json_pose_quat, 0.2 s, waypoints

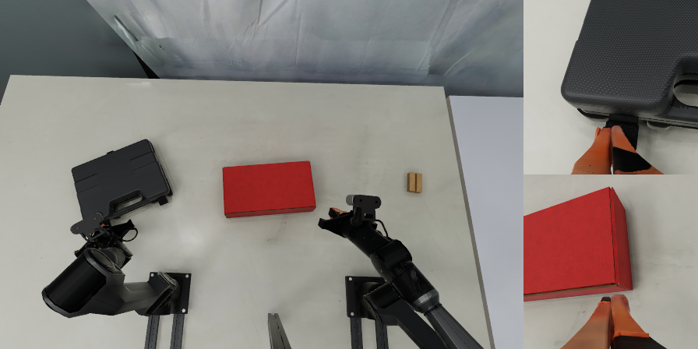R 214 -171 165, 56 34 -76, 3 -92 -39, 0. L 173 503 51, 47 51 -72, 59 -79 -17, 0. Camera 60 22 971, 31 0 -95, 2 -100 0
{"right": {"position": [0.214, -0.171, 0.165], "rotation": [0.192, -0.937, 0.044, -0.288], "gripper": 0.000}, "left": {"position": [0.173, 0.503, 0.051], "rotation": [0.191, -0.889, -0.262, -0.323], "gripper": 0.000}}

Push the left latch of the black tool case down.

{"right": {"rotation": [0.193, -0.937, 0.044, -0.288]}, "left": {"position": [0.177, 0.503, 0.035], "rotation": [0.199, -0.884, -0.256, -0.338]}}
